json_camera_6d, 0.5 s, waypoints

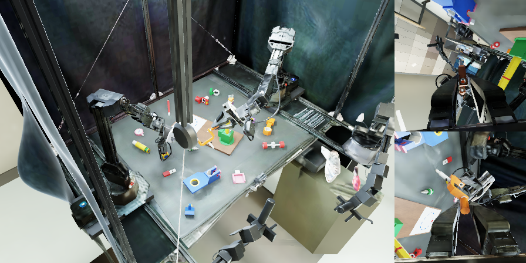R 72 -19 1144, -81 52 29, -52 -39 -76, 14. L -4 36 1175, 91 41 -2, 16 -31 94, 12. Camera 1017, 0 -71 -71
{"right": {"position": [0.072, -0.019, 1.144], "rotation": [0.282, 0.763, -0.582, -0.522, -0.388, -0.760], "gripper": 0.014}, "left": {"position": [-0.004, 0.036, 1.175], "rotation": [-0.377, 0.860, 0.344, 0.155, -0.307, 0.939], "gripper": 0.012}}

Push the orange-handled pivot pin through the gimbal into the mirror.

{"right": {"position": [0.088, -0.029, 1.136], "rotation": [0.286, 0.755, -0.590, -0.551, -0.374, -0.746], "gripper": 0.000}, "left": {"position": [-0.004, 0.037, 1.175], "rotation": [-0.378, 0.859, 0.344, 0.156, -0.307, 0.939], "gripper": 0.000}}
